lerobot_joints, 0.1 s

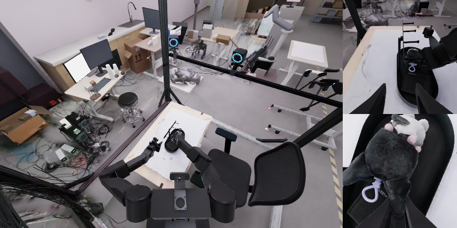R joints -50 -1 57 -46 -63 -41 44, 608 -9 61, 44 13 -89, -11 -98 -19, 15. L joints 42 -47 -70 104 60 24 -11, 506 155 210, 82 -46 -34, -49 -87 0, 40. Camera -102 25 1276, 66 2 -75, 0 -100 -2
{"right_j1.pos": -50.5, "right_j2.pos": -1.2, "right_j3.pos": 57.2, "right_j4.pos": -45.5, "right_j5.pos": -62.6, "right_j6.pos": -41.4, "right_j7.pos": 43.9, "right_grip.pos": 15, "left_j1.pos": 42.5, "left_j2.pos": -47.1, "left_j3.pos": -70.0, "left_j4.pos": 103.9, "left_j5.pos": 59.7, "left_j6.pos": 23.8, "left_j7.pos": -10.5, "left_grip.pos": 40}

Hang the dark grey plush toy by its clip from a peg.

{"right_j1.pos": -49.7, "right_j2.pos": 1.9, "right_j3.pos": 51.2, "right_j4.pos": -52.6, "right_j5.pos": -66.4, "right_j6.pos": -44.8, "right_j7.pos": 44.7, "right_grip.pos": 0, "left_j1.pos": 42.5, "left_j2.pos": -47.1, "left_j3.pos": -70.0, "left_j4.pos": 103.9, "left_j5.pos": 59.7, "left_j6.pos": 23.8, "left_j7.pos": -10.5, "left_grip.pos": 39}
